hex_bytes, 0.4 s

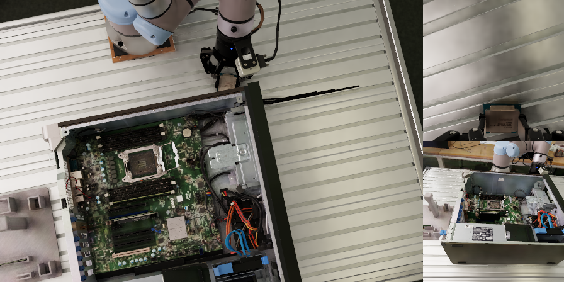R 35 1313 335, -7 88 -48, 99 0 -14, 42. Camera 1335, 0 99 15, 100 0 0

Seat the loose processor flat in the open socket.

88781B7B2800800800F9F
